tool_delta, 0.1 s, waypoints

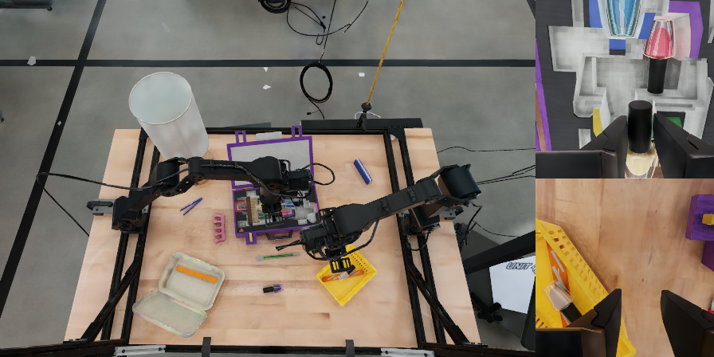R 178 965 216, 0 100 0, -16 0 99, 24. L -3 986 351, 0 100 0, 15 0 -99, 15. Camera 1055, -1 91 41, 100 1 0

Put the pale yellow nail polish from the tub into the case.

R504503499500500501499 L511493501500500501485
